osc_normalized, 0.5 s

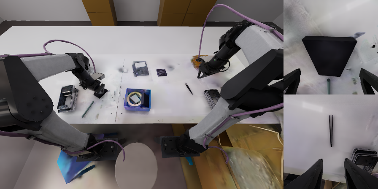R 366 -395 153, 0 -1 -100, 26 -97 1, 31. L 340 285 56, 0 1 -100, -40 -91 -1, 88. Camera 53 -6 550, 44 -3 -90, -3 -100 2

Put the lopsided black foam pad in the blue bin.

[0.000, 0.000, 0.000, 0.000, 0.000, 0.000, 0.31, -0.003, 0.004, -0.073, 0.000, 0.000, 0.000, -0.97]
